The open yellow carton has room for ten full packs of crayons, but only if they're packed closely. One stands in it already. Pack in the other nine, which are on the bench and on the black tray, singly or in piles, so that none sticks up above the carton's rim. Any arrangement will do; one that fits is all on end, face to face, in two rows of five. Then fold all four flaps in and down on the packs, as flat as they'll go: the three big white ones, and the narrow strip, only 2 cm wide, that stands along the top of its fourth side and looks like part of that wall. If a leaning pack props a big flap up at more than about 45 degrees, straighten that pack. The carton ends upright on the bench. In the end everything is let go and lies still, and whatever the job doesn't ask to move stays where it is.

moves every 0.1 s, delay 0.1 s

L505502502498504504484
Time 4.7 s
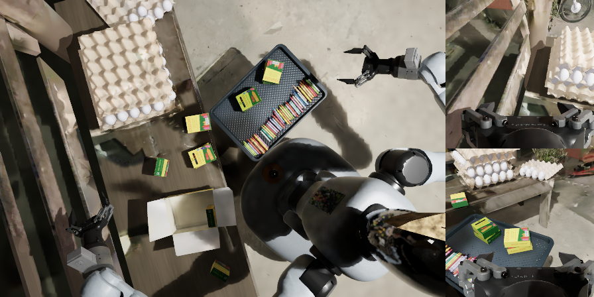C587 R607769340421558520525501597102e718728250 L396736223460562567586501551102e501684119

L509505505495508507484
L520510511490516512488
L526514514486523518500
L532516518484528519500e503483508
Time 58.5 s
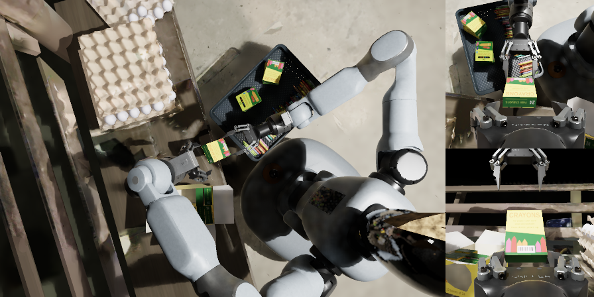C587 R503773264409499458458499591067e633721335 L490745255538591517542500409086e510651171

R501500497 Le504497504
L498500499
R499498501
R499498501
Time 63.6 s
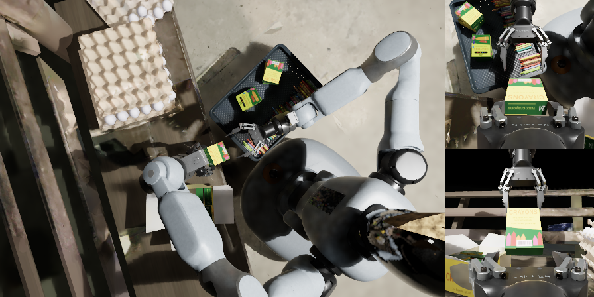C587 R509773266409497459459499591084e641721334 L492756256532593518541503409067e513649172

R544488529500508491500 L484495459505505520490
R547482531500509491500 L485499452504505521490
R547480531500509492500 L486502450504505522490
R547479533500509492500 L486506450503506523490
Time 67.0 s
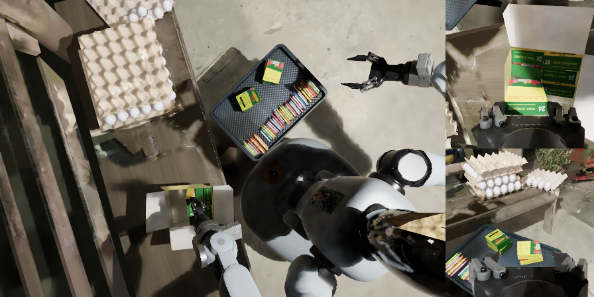C587 R605751329421558520525501597084e718714242 L476768213465590525509530405067e537643132

L504500497497500500490
L502501499496500499490
L500503503492500498490
L499505505489500498490
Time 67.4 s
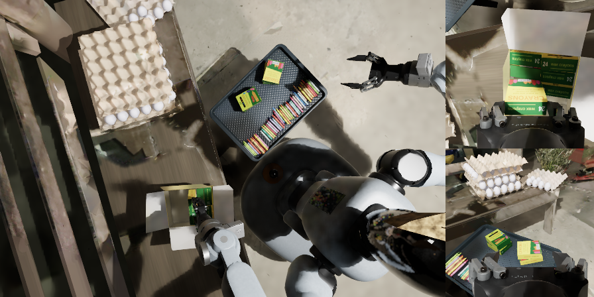C587 R605751329421558520525501597084e718714242 L477767213465591521509526404067e538641136

L499506506487501498490
L499505507487501497490
L499508505491501496490
L498511503495501496490
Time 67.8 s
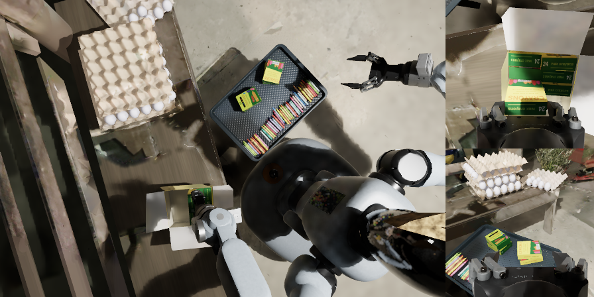C587 R605751329421558520525501597084e718714242 L476769216468595507509510401067e533639149

L498513501496500496490
L498512501496500496490
L498512501496500496490
L498512501497500496490
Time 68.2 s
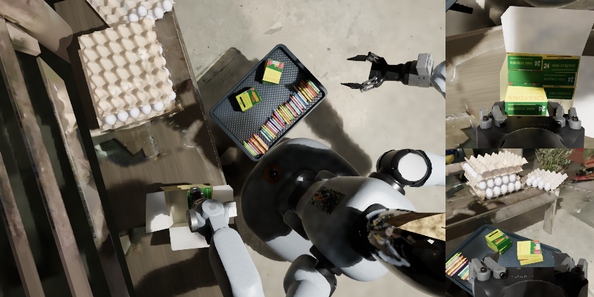C587 R605751329421558520525501597084e718714242 L475773217473596502510505401067e528640156

L499515500498500497490
L499517499498500497490
L500519499498500497490
L500519500
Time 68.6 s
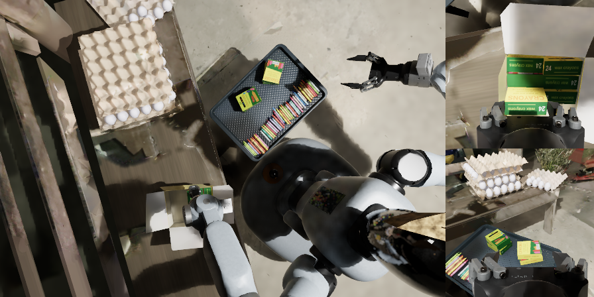C587 R605751329421558520525501597084e718714242 L475779217477597500510502401067e523642160

L500519499499500498490
L500518499
L500511499
L500505499
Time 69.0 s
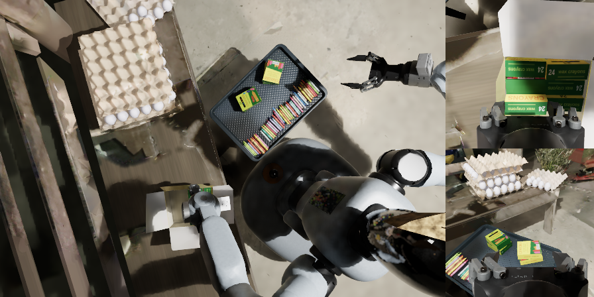C587 R605751329421558520525501597084e718714242 L475785218479598499510501400067e519644164

hold
hold
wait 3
L500500500500500499514
L500500500500500499511
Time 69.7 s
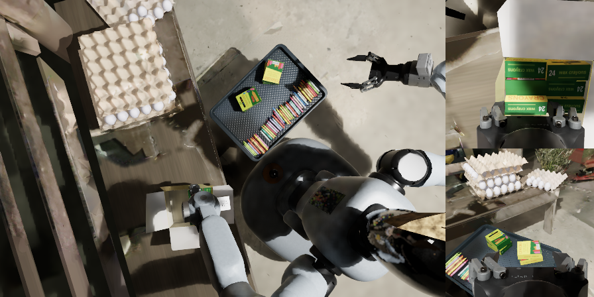C587 R605751329421558520525501597085e718714242 L475786218480598499510501400067e518644164

L499500500500500500509
hold
hold
hold
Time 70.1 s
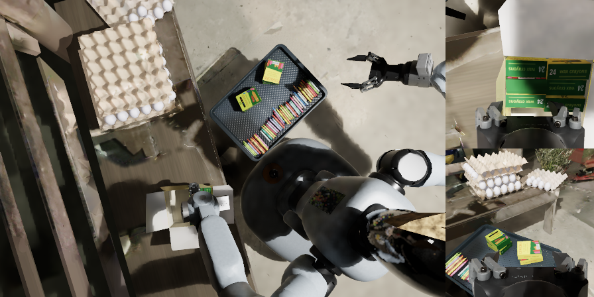C587 R605751329421558520525501597085e718714242 L475786218480598499510501400076e519644164

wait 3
L501489500
L502479500
L501467502
L500462502
L498473504
